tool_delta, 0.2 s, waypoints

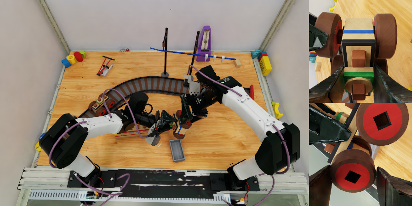R 112 784 384, -58 81 1, 77 55 32, 51. L 62 817 383, 93 28 -24, -36 82 -44, 31. Camera 953, -2 86 51, 100 2 0

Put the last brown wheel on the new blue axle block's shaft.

R502497497500500498487 L504495502500502502488
